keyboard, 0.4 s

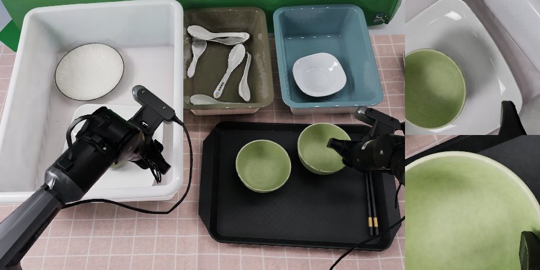R 284 821 327, -6 94 33, 91 19 -38, 6. L -148 684 301, 1 95 32, 77 20 -60, 28. Camera 882, -5 90 43, 100 5 0

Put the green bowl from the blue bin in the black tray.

R> x6 L> a26 f17 w12 q5 j1
